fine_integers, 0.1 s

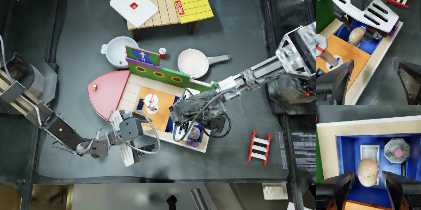R -107 -80 50, 21 -17 -96, -92 29 -25, 47. L -178 31 115, 26 -81 -53, -95 -31 0, 62. Camera -313 20 825, 30 -1 -95, 0 -100 1
-10652,-7968,5036,-17869,24672,-4102,4676,-17838,3056,11450,18951,-13731,10435,6218

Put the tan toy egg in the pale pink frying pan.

-10569,-8067,4133,-17821,24704,-4146,4542,-17814,3074,11432,18936,-13762,10462,6284
